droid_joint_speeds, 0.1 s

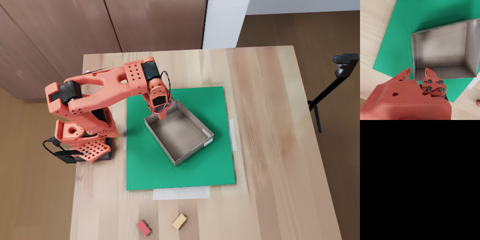R joints -16 -19 25 84 -75, 149 32 91, -3 -1 -100, 46 -89 0, 22. Camera 184 -202 664, 2 35 -94, 100 -5 0

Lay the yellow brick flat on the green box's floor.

[-0.02, -0.01, 0.05, -0.02, -0.02, 0.81]
